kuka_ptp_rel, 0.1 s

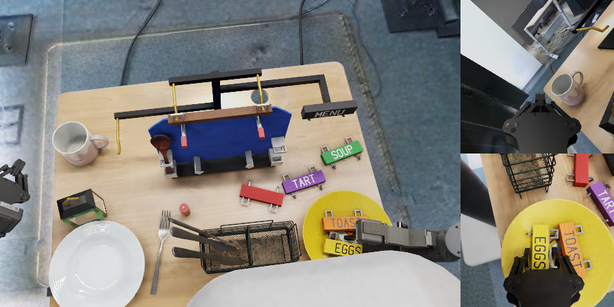R joints -2 91 -60 -118 26 -1 16, 166 -238 41, 15 56 -82, 97 -25 0, 41. L joints 14 95 48 -95 -19 -41 37, 402 422 203, 92 -34 -18, -36 -62 -70, 0. Camera 96 43 912, 36 -5 -93, -13 -99 0

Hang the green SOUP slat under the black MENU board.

R: PTP_REL {A1 0.02, A2 1.53, A3 -0.05, A4 -0.59, A5 0.76, A6 -0.91, A7 -0.06}
R: GRIP(41.9)
